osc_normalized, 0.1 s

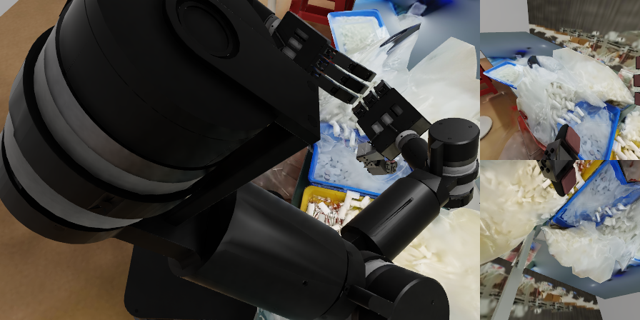R 479 -38 372, -29 20 -93, 56 83 1, 117, tips -37 84 167, 69 211 227, 66 238 202, 65 258 170. L 319 238 358, 13 -37 -92, -99 4 -16, 117, tips -34 -91 164, 54 -218 212, 49 -244 186, 48 -262 153. Base. Camera 130 -630 1154, -2 58 -82, 100 3 0

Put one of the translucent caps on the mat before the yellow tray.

[0.001, 0.000, -0.044, 0.000, 0.000, 0.000, -1.00, 0.000, 0.000, 0.000, 0.000, 0.000, 0.000, 0.000, 0.000, 0.000, 0.000, 0.000, 0.000, 0.000, 0.000, -0.045, 0.000, 0.000, 0.000, -0.92, 0.000, 0.000, 0.000, 0.000, 0.000, 0.000, 0.000, 0.000, 0.000, 0.000, 0.000, 0.000, 0.000, 0.000, 0.000]
